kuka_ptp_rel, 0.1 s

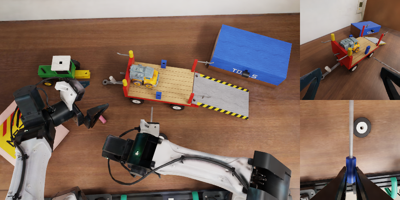R joints 70 98 75 -67 11 75, 138 25 122, 17 -6 -98, -10 -99 4, 15. L joints 15 71 37 -8 64 33, 312 178 208, 56 -77 -29, -79 -61 10, 98. Camera 23 28 898, 36 -2 -93, -4 -100 0

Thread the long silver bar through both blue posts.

R: PTP_REL {A1 -0.55, A2 0.06, A3 0.09, A4 -0.13, A5 0.03, A6 -0.29}
R: GRIP(0.0)
L: PTP_REL {A1 -0.45, A2 0.80, A3 1.25, A4 -3.44, A5 0.60, A6 3.17}
L: GRIP(98.6)
